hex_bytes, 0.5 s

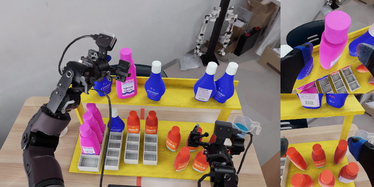R 243 625 384, 15 30 94, 99 0 -16, 90. L -71 457 532, 41 46 79, 89 -1 -46, 67. Camera 940, 0 76 65, 100 0 0

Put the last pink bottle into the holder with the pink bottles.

80080080080080080000085A8129108B67997A9400
